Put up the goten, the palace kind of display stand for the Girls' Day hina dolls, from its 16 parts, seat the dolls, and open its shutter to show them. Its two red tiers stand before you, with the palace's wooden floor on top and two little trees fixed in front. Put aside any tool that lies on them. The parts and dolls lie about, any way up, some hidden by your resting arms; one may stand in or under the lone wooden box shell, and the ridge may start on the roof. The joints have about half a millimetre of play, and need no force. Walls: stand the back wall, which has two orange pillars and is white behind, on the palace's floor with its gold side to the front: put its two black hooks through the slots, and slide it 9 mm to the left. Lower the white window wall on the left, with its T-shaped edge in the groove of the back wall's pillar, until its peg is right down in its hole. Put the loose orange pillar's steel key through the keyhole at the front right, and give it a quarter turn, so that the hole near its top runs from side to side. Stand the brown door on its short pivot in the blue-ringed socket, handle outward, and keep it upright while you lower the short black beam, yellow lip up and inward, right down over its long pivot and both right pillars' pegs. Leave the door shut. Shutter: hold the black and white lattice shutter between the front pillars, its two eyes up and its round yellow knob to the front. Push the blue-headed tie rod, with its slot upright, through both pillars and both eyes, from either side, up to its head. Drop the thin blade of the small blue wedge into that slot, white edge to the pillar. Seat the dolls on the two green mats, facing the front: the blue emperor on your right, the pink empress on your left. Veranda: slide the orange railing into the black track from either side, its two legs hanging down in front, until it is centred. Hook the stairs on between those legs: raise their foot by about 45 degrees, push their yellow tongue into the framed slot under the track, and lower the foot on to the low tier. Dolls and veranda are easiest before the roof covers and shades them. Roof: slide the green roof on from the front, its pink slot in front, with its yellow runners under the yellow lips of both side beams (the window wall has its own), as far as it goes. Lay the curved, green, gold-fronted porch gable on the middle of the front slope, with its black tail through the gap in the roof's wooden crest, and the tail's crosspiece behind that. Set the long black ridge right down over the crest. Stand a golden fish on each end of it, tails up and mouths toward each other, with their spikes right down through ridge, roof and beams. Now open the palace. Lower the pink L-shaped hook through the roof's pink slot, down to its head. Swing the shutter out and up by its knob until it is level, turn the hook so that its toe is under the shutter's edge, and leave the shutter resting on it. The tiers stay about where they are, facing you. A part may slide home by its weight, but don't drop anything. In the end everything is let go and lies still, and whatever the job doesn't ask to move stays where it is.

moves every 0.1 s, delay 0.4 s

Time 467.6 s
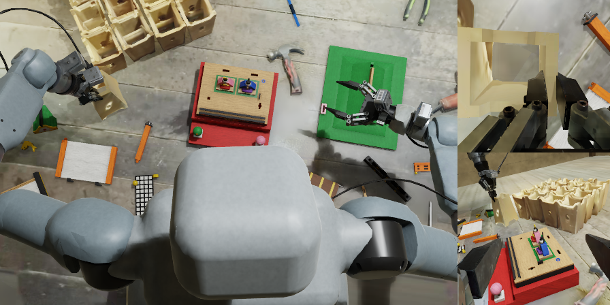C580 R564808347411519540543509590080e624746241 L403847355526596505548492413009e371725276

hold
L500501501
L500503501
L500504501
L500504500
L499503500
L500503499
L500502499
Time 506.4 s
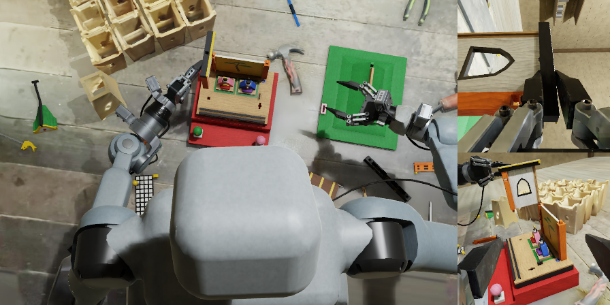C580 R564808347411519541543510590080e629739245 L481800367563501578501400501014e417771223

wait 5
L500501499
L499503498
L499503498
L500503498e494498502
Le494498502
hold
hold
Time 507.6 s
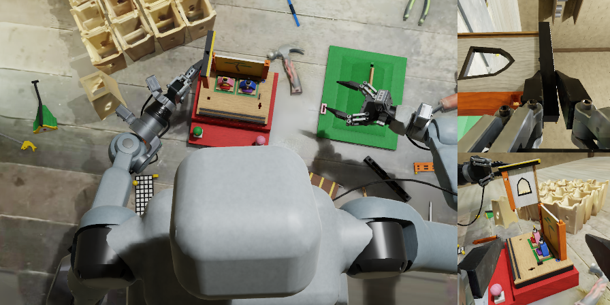C580 R564808347411519541543510590080e629739245 L481800367563501578501400500014e416771223

hold
hold
L500501501
L500502501
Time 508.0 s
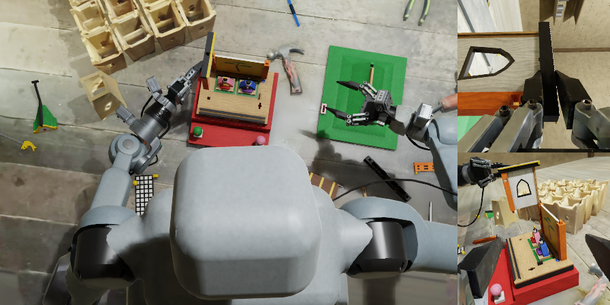C580 R564808347411519541543510590080e629739245 L481800366563501578501400500014e414771223

L500504501
L500504500e493498504
L500504500e492498505
L501504499
L501506499
L500507499
L500509499
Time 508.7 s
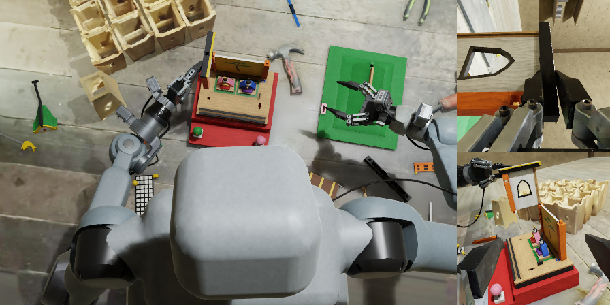C580 R564808347411519541543510590080e629739245 L481801367563501578501400500014e414771224

L500508499
L500509499
L500508500e496500505
L500509500e496500505
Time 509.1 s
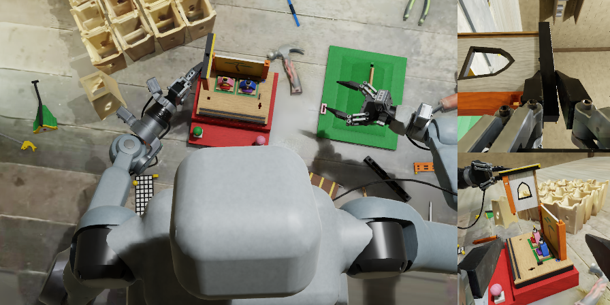C580 R564808347411519541543510590080e629739245 L481803366563501578501400500014e413770225

L501509499
L501509499
L500508500
L500508500
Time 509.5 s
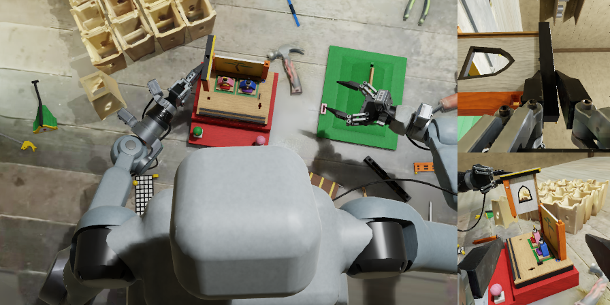C580 R564808347411519541543510590080e629739245 L481806366563501578501400500014e413771226

L500509500
L501510500
L501508500
L500508500
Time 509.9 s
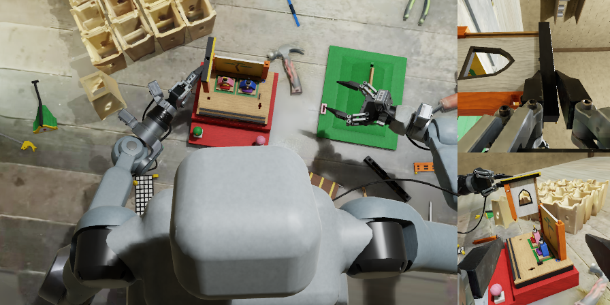C580 R564808347411519541543510590080e629739245 L481808366563501578501400500014e412771227

L500508500
L501509500
L501510500
L500508500
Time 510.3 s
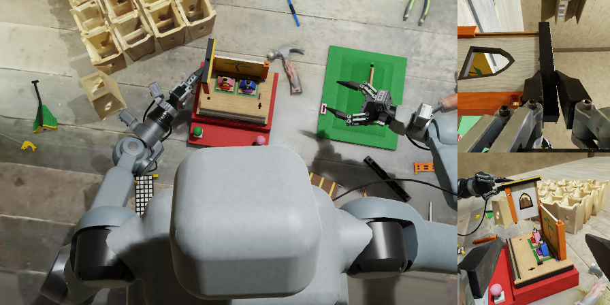C580 R564808347411519541543510590080e629739245 L481812366563501578501400500014e413772228

L500508500
L500508500
L501510500
L501510500
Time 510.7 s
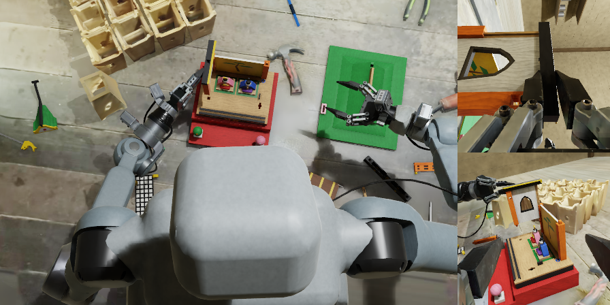C580 R564808347411519541543510590080e629739245 L481814366563501578501400500014e414772229

L500508500
L500507500
L501508500
L500510500
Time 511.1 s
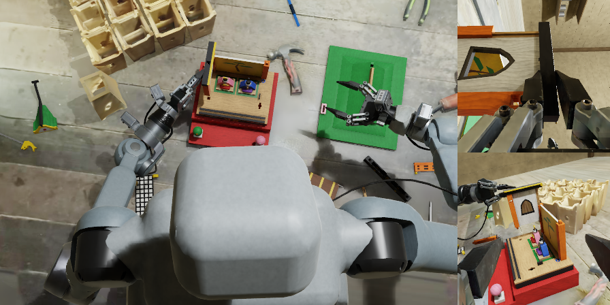C580 R564808347411519541543510590080e629739245 L481817366563501578501400500014e414773230

L500510500
L500508500
L501508500
L501508500
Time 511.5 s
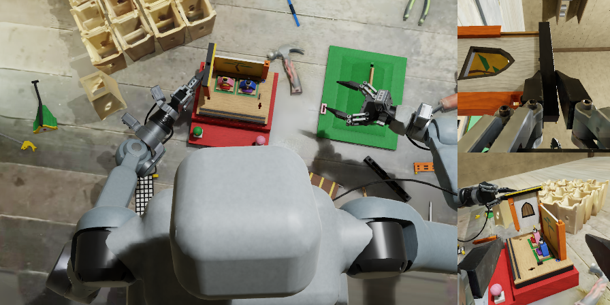C580 R564808347411519541543510590080e629739245 L481820366563501578501400500014e415773232

L501509500
L501508500
L501508500
L501508501
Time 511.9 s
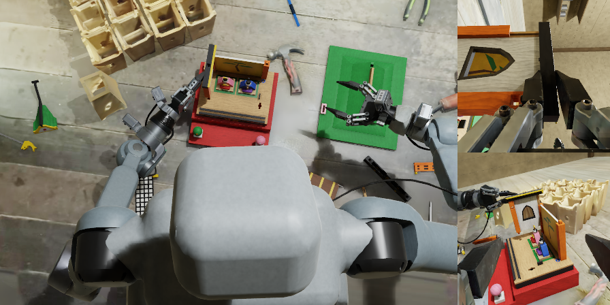C580 R564808347411519541543510590080e629739245 L481822366563501578501400500014e416774233

L501509501
L501507500
L501508500
L501508500
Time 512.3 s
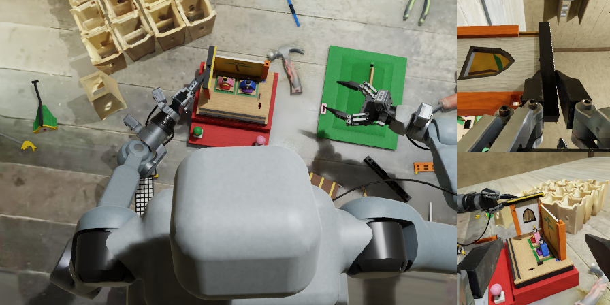C580 R564808347411519541543510590080e629739245 L481825366563501578501400500014e417775234

L501509500
L501507500
L501506500
L500505499
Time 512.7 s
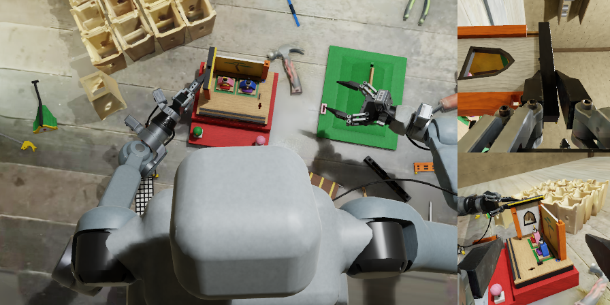C580 R564808347411519541543510590080e629739245 L481828367563501578501400500014e418775235

L500506499
L500507499
L501507499
L501507499
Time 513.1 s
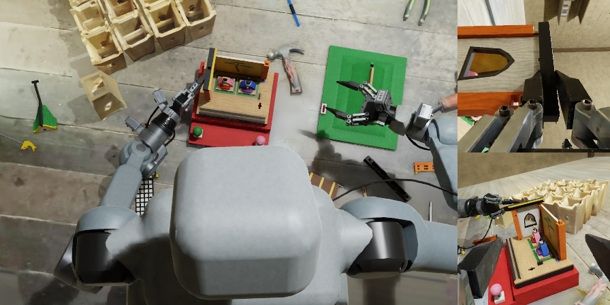C580 R564808347411519541543510590080e629739245 L481829367563500578500400500014e418776236

L500505499
L500503500
L500502500
L500502500
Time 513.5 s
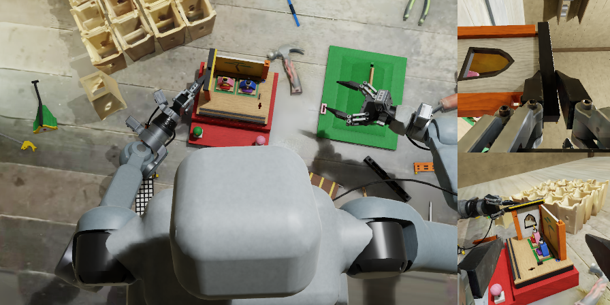C580 R564808347411519541543510590080e629739245 L481830367563500578501400500014e418776237

L500502499
L500502499
L500502500
L500502500
L500502499
L500502499
L500502500
L500502500
L500502499
L500502499
L500502500
L500502500
L500502499
L500502499
L500502500
L500502500
L500502499
L500502499
L500502500
L500502500500500500514
L500502499500500500511
L501502499500500500509
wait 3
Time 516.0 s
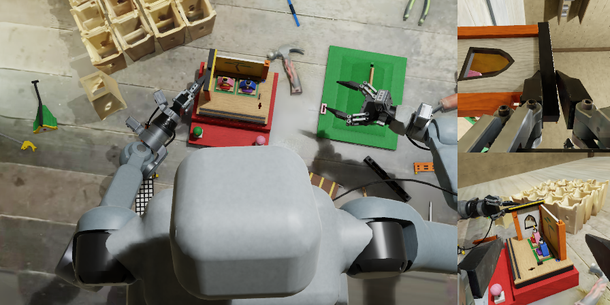C580 R564808347411519541543510590080e629739245 L481831367563500578501400500022e419776237

hold
L492502495
L484503490500500502500
L472507483500500505509
L467505481501500506509
L466512476503501514506
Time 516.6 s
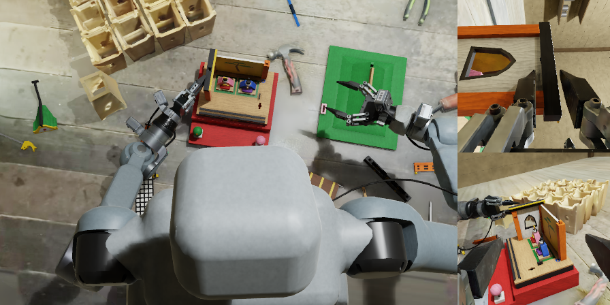C580 R564808347411519541543510590080e629739245 L481831366563499578500400499023e417775236

L468520471505501522500
L469523467506501525500
L470524466505501526500
L469524466505501527500
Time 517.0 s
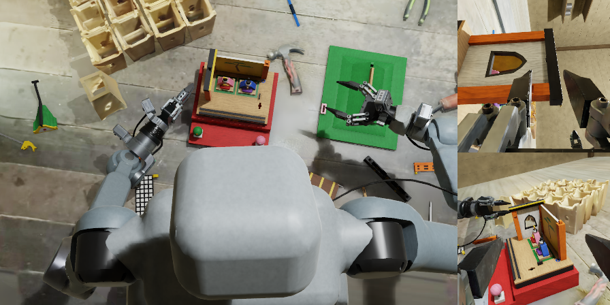C580 R564808347411519541543510590080e629739245 L469835358563506577512401497031e411771232

L469523467506502527500
L470524467506502527500e491484478
L469524467506501527500e494485478
L468524466506501526500
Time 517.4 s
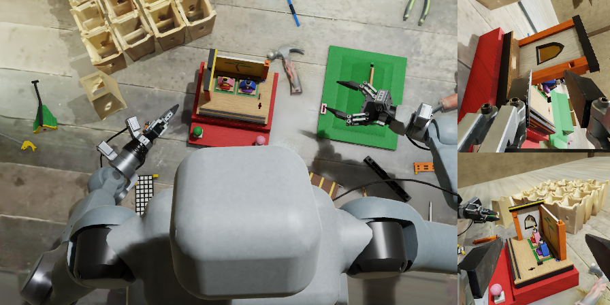C580 R564808347411519541543510590080e629739245 L456845345559523578549413488031e403764223

L468524466505501526500
L468525467505501526500
L470525466505501526500
L472524468505501524500
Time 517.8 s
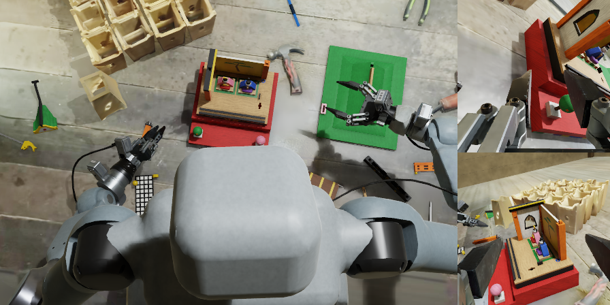C580 R564808347411519541543510590080e629739245 L444855332549536579578440479031e400758216

L475522470504501522500
L482522484503500517500e515507491
L488522495502500513500e520514497
L490518506502499509500
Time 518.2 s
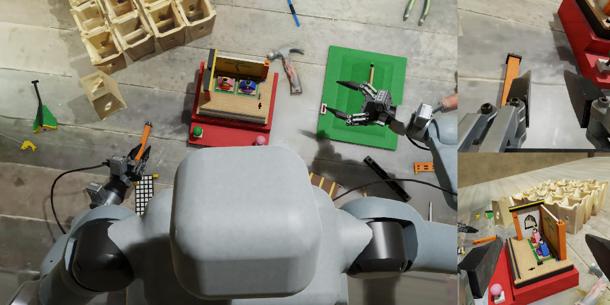C580 R564808347411519541543510590080e629739245 L432865320535545582593475474031e399755210

L490514510502499507500
L495508507501499503500
L499503502
hold
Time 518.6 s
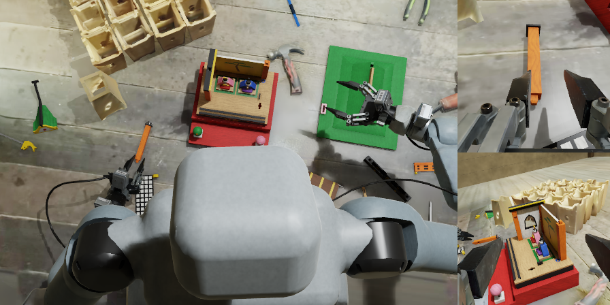C580 R564808347411519541543510590080e629739245 L427873316527548583596496472031e404757209

hold
hold
L501502502
L501503505
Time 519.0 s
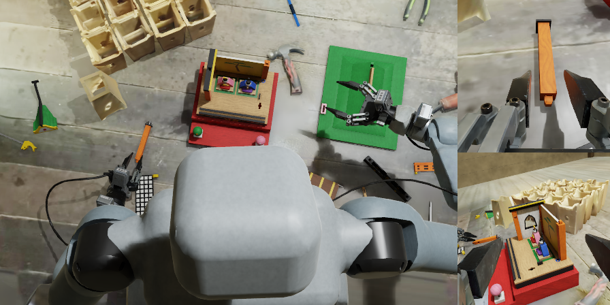C580 R564808347411519541543510590080e629739245 L426875318525548584596498473031e406760211

L502504506500500499500
L501503504
L501504504500500499500
L501504505500500498500e510507501
L502504506e511508501
L497503505
L497503506
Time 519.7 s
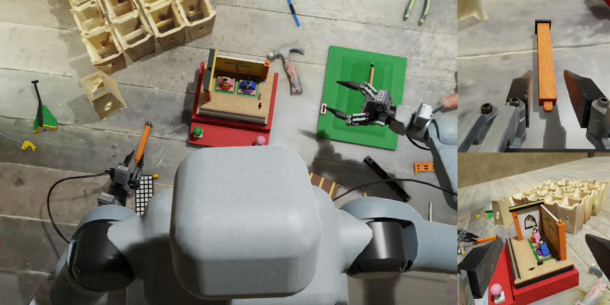C580 R564808347411519541543510590080e629739245 L427876320525548584596497473031e407761212

L499503506
L501503506
L501504505
L502505505e509506502
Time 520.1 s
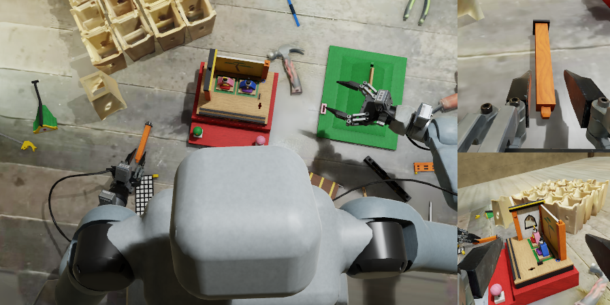C580 R564808347411519541543510590080e629739245 L428878322526547584596496473031e409763213

L501504505e510506501
L499503506
L497503507
L499503506
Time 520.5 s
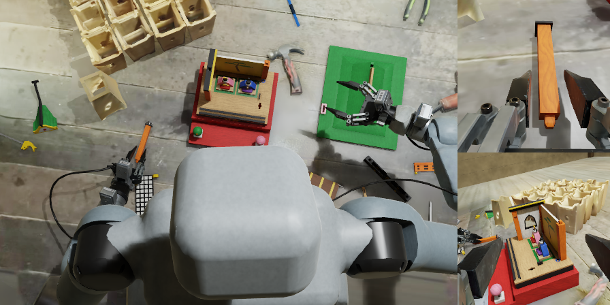C580 R564808347411519541543510590080e629739245 L429879324527547584596496472031e411765215

L499502503499499500469
L500501501499500500469
L500500500500500500479
L500500500500500500485
